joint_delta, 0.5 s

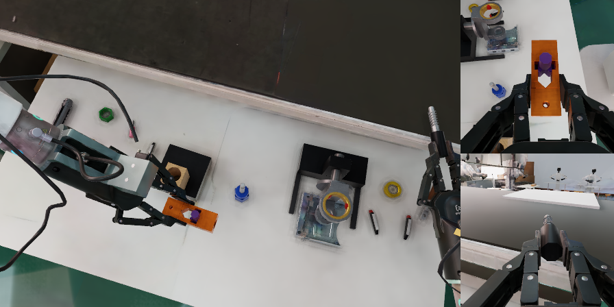R joints 27 -33 -51 72 59 -50 -95, 559 -334 283, 97 24 6, 23 -97 6, 22. L joints -127 39 111 -62 31 86 6, 341 110 303, -9 -71 -69, -99 13 -1, 32. Camera 232 5 931, 34 7 -94, 20 -98 0

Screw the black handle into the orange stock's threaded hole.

R495535452474396398563478 L500500500500500500500468
